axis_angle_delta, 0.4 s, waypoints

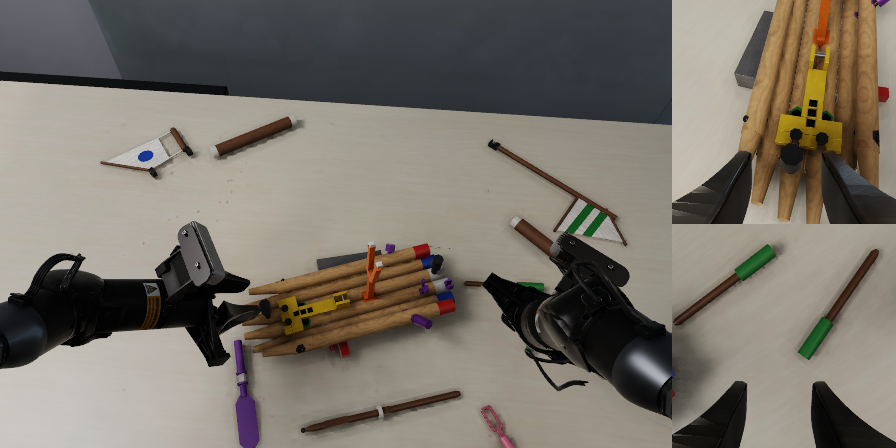R 277 -256 107, 36 -16 -92, -59 -80 -9, 34. L 276 121 104, 40 -65 -65, -85 -52 -1, 37. Camera -8 -31 734, 55 6 -83, 10 -99 0

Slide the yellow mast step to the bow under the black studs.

right position: 1.6 -3.5 -2.6; rotation: 0.41 0.47 -0.78 35.3; gripper: 3.5
left position: -0.4 0.1 -0.1; rotation: -0.78 0.43 -0.45 0.8; gripper: 3.8
